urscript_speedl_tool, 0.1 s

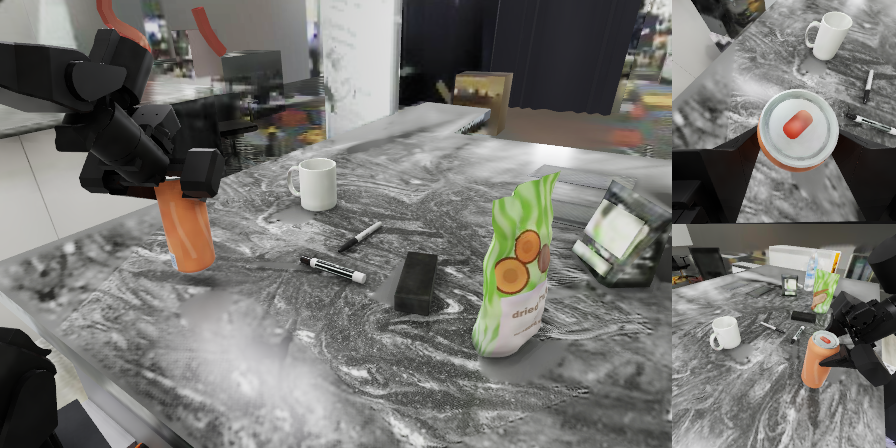R -240 228 556, 12 75 65, 99 0 -17, 61. Camera 373, -1 45 89, 100 3 0

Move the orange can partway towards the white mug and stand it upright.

speedl(in_tool([-0.004, 0.001, 0.013, 0.00, 0.00, 0.00]), a=5)
rq_move(194)
